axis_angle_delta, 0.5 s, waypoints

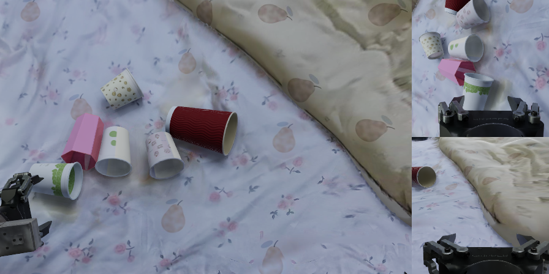R 309 -326 114, 80 22 -56, 29 -96 4, 104. L 405 321 99, 55 -9 -83, -83 -16 -54, 77. Camera 124 36 913, 45 1 -89, 2 -100 0

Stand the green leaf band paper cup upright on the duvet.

left position: 4.0 1.1 -1.0; rotation: 0.87 0.46 -0.21 17.8; gripper: 7.6
